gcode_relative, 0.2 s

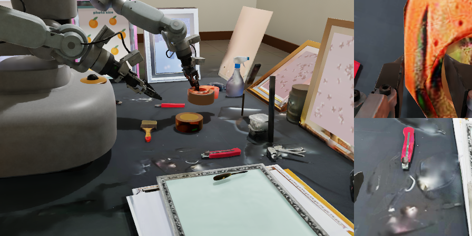R 302 -224 269, 81 9 -59, 11 -99 1, 92. L 559 259 117, 34 8 -94, 23 -97 0, 31. Camera 158 -1218 600, 19 91 -38, 98 -20 0

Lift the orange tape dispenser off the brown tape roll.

T2 G91 G1 X12.4 Y12.4 Z-17.1 A-0.4 B0.0 C-0.3 S0.0
